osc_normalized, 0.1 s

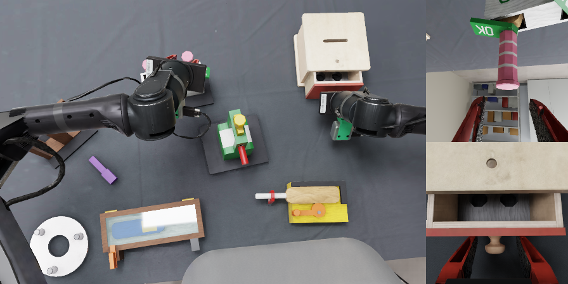R 482 -268 60, 48 -6 -88, -11 -99 1, 50. L 536 81 238, 67 -22 -71, 29 96 -2, 38. Camera 211 64 921, 22 -3 -98, -12 -99 0

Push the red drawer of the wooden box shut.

[0.040, -0.006, -0.001, 0.000, 0.000, 0.000, -0.02, 0.000, 0.000, 0.000, 0.000, 0.000, 0.000, 0.23]
